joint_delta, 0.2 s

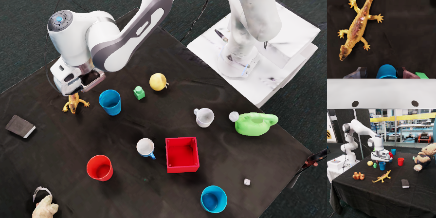R joints -20 20 2 -101 1 122 -64, 615 -197 130, 1 2 -100, -100 -1 -1, 52. Camera 739 318 851, -30 -33 -89, -74 67 0

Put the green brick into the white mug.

R501313529245491570338495
